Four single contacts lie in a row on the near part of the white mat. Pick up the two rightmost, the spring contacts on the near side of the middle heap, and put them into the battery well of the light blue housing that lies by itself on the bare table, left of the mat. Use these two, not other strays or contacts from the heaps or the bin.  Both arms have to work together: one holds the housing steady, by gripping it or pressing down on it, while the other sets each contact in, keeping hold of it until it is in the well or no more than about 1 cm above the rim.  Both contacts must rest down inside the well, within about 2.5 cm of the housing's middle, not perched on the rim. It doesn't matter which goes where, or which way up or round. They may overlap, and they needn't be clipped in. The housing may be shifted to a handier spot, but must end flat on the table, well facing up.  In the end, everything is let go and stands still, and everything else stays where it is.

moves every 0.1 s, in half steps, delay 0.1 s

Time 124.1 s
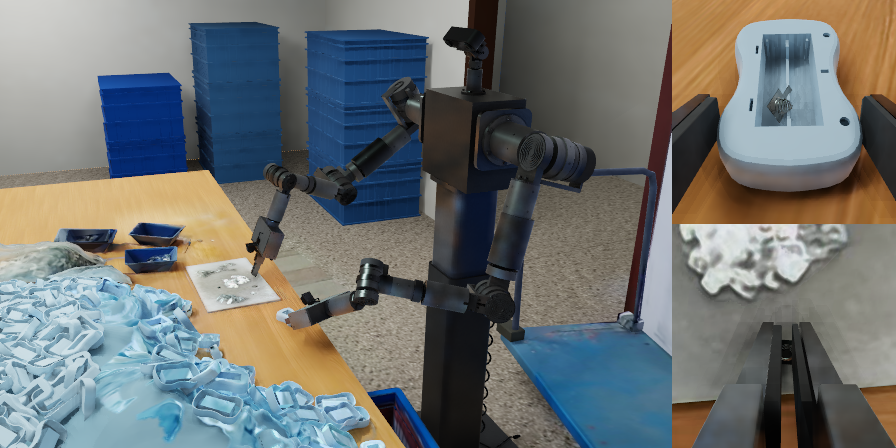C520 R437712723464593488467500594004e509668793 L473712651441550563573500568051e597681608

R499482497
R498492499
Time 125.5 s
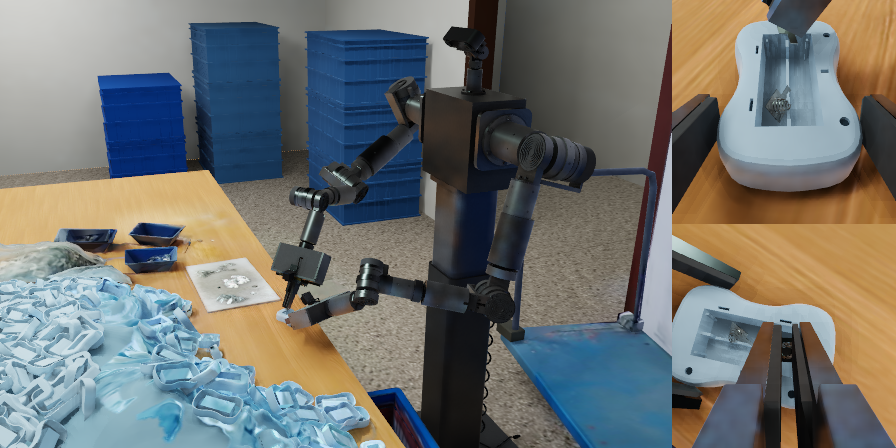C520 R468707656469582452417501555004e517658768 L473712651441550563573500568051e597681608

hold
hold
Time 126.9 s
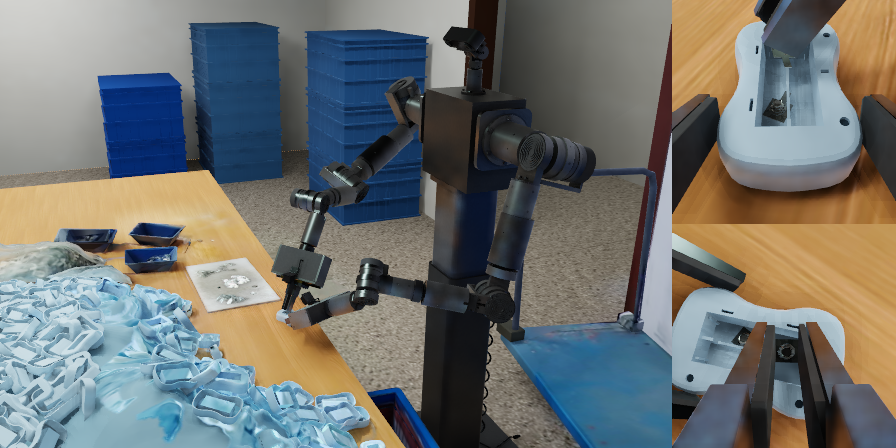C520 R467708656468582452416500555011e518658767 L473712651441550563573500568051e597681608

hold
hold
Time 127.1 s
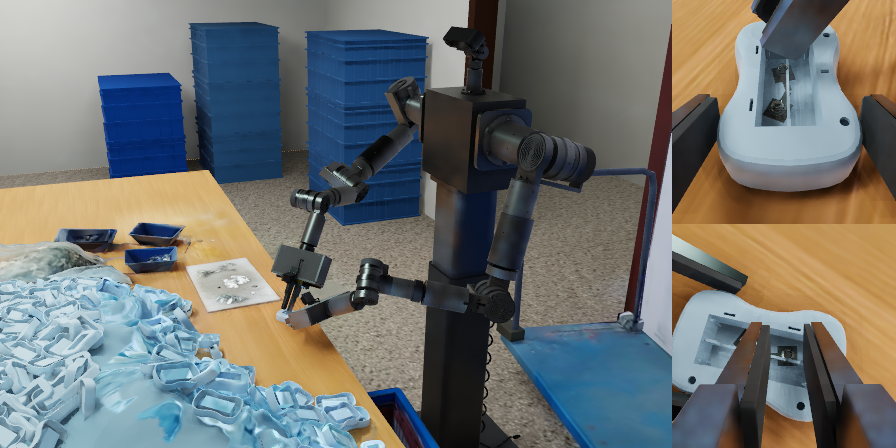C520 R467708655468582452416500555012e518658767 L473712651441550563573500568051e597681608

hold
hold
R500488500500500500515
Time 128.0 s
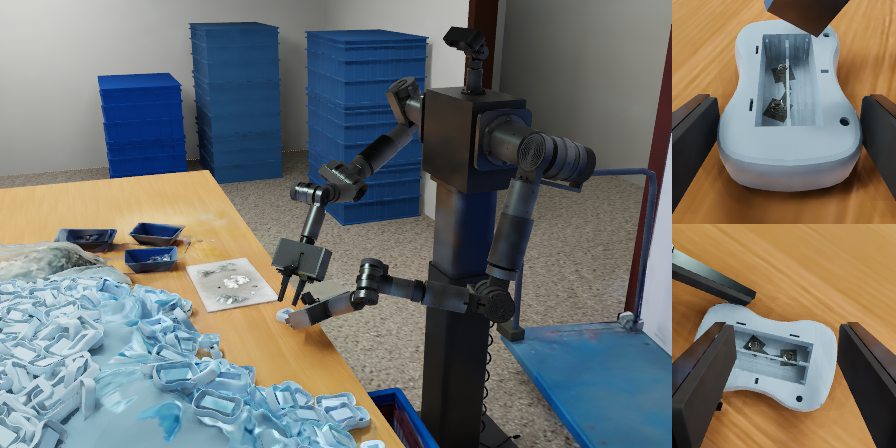C520 R468703655469582452416500554039e517657767 L473712651441550563573500568051e597681608

hold
R501494503 L500500500500502500528
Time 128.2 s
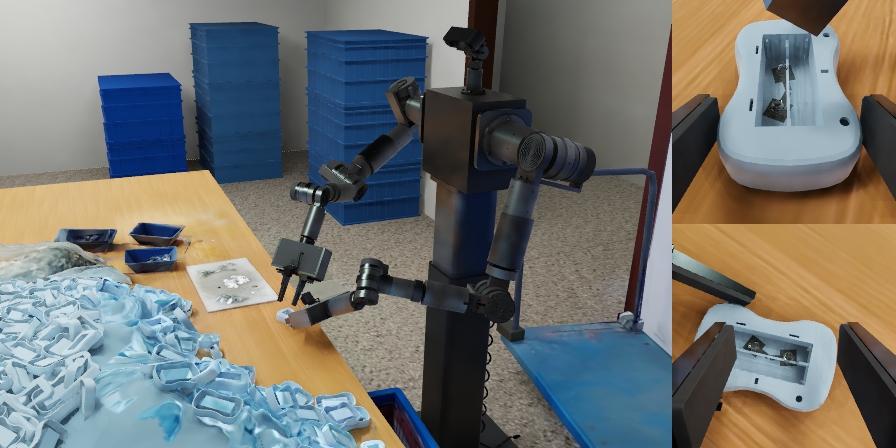C520 R468703655469582452416500554039e517657767 L473712651441550563573500568051e597681608

R502486505 L500500500500502500528
R504484506 L501500498500500500516
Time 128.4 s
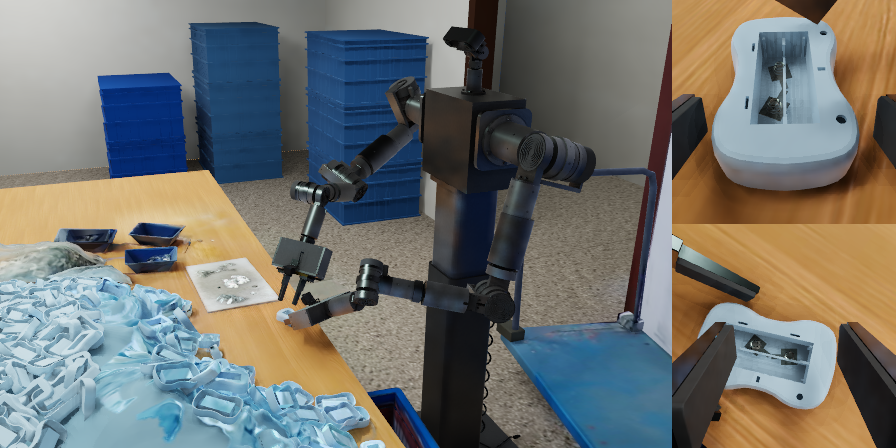C520 R468702656469582452416500554039e516657767 L473712651442550564574499568078e597681608

R503492503
R502490505 L503490497
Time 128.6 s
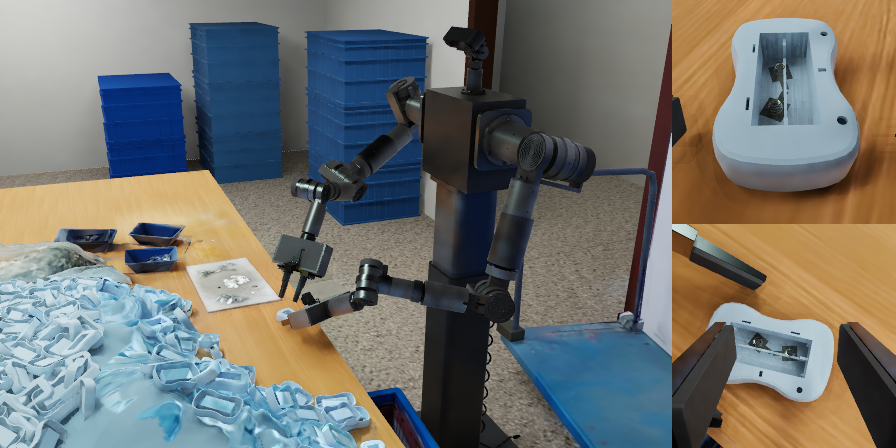C520 R468701656469582452416500554039e516657767 L473712651442550564574499568078e597681608

R504482508 L507480492
R504480508 L508474490
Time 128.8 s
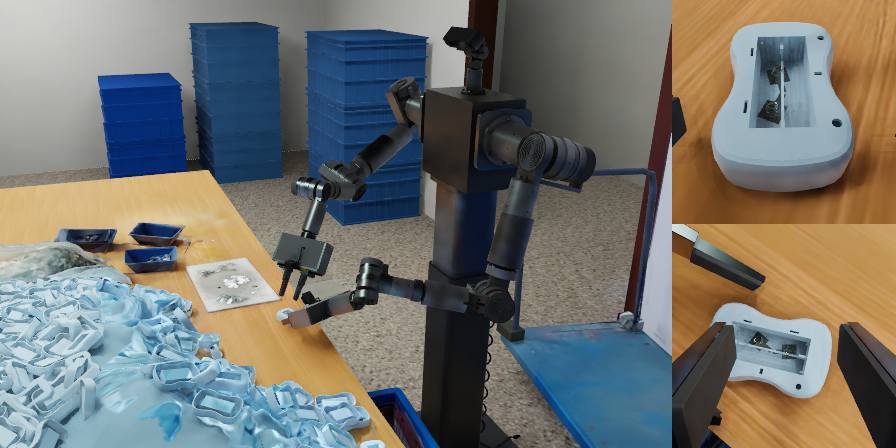C520 R469699657469582452416500554039e516657768 L473711651442550564574499568078e597681608

R504480508 L508474490
R504482508 L508476490
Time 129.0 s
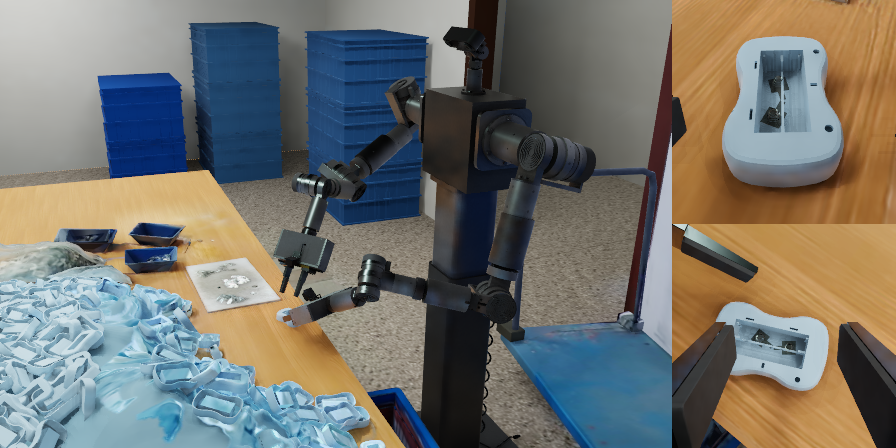C520 R469697658469582452416500554039e515657768 L474708651442550564574499568078e598681607

R501490504 L503488492
L499498497
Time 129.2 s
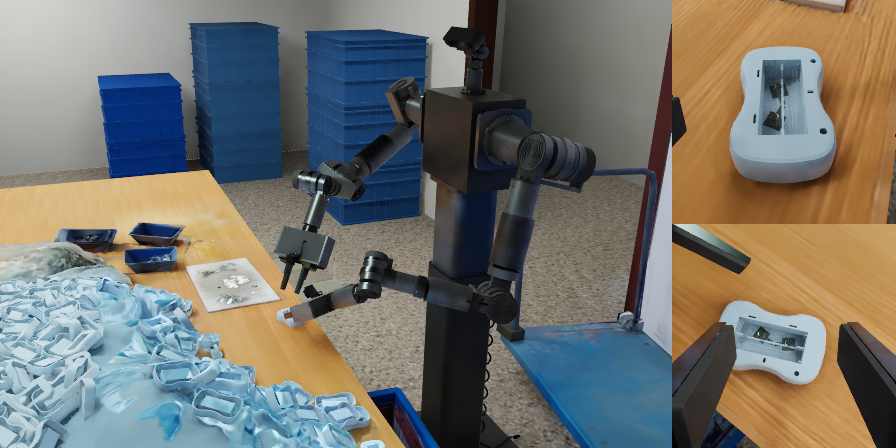C520 R470696658469582452416500554039e515657769 L475706650442550564574499567078e598681606

hold
hold
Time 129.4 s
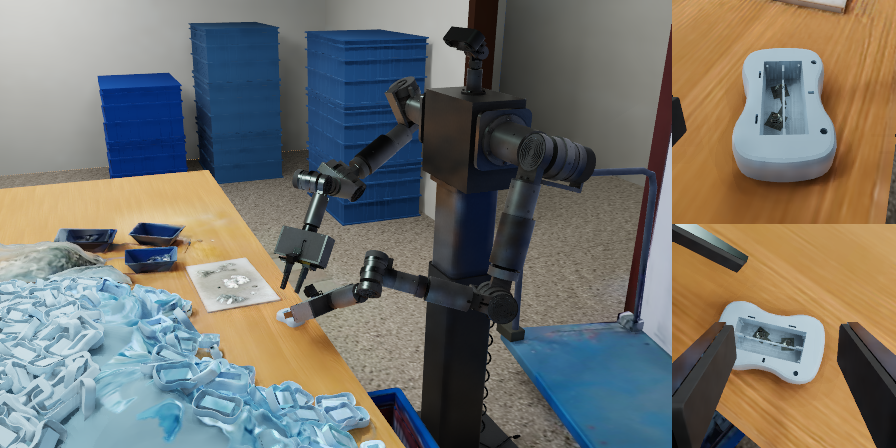C520 R470695658469582451416500554039e515657769 L475706650442550564574499568078e598681606

hold
hold
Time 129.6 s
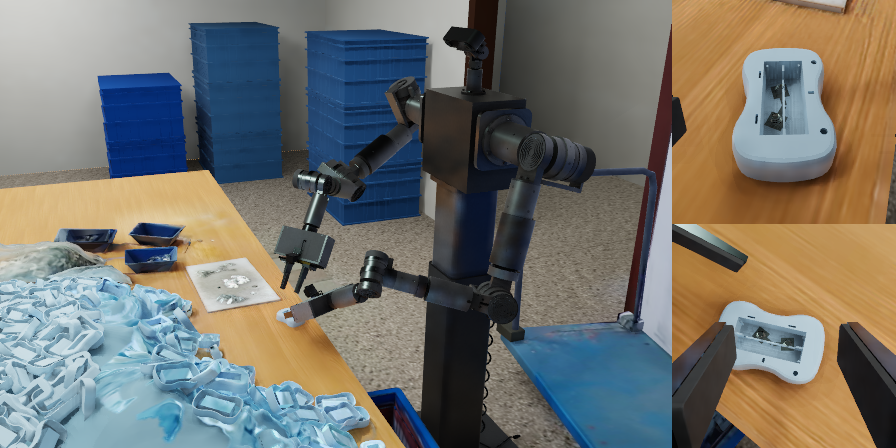C520 R470695658469582451416500554039e515657769 L475706650442550564574499568078e598681606

hold
hold
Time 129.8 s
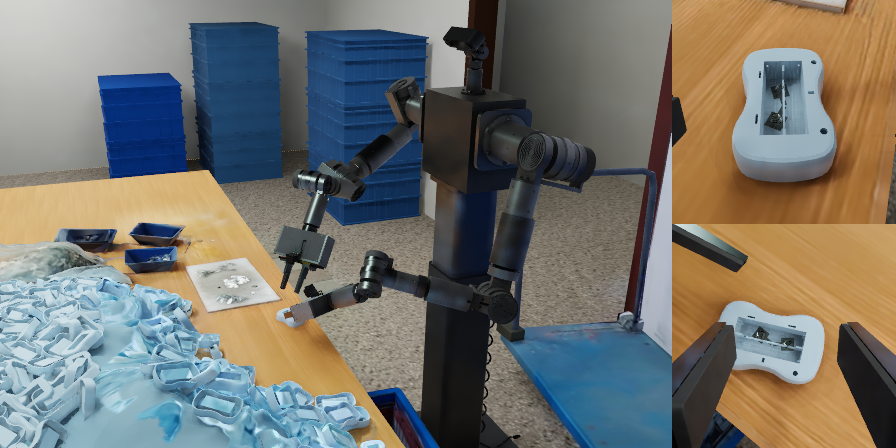C520 R470695658469582451416500554039e515657769 L475706650442550564574499568078e598681606

hold
hold
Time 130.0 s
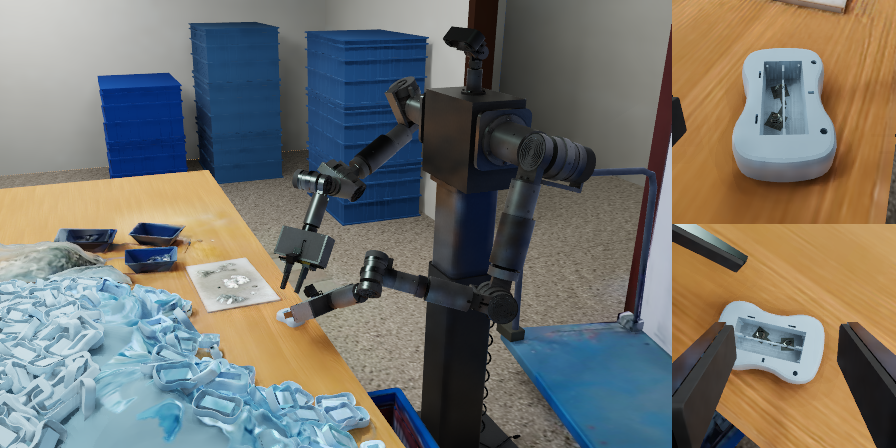C520 R470695658469582451416500554039e515657769 L475706650442550564574499568078e598681606

hold
hold
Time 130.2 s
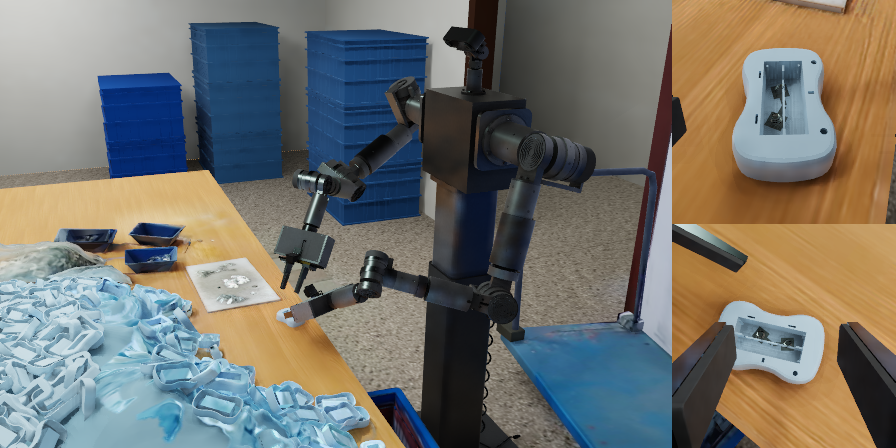C520 R470695658469582451416500554039e515657769 L475706650442550564574499568078e598681606

hold
hold
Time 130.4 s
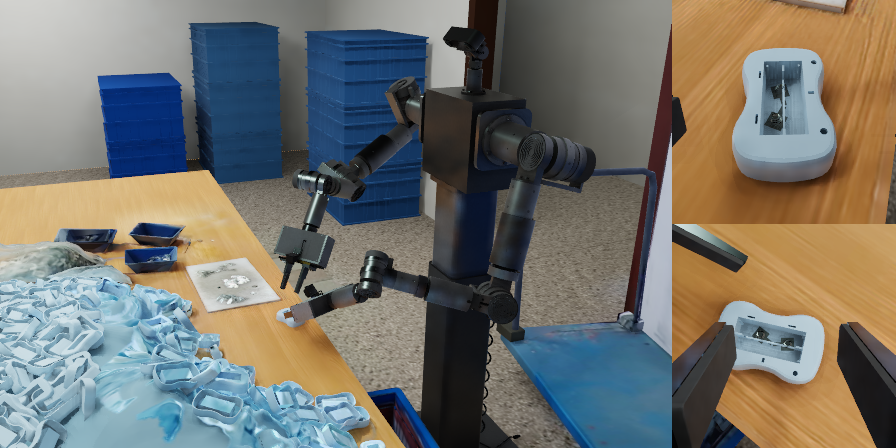C520 R470695658469582451416500554039e515657769 L475706650442550564574499568078e598681606

done
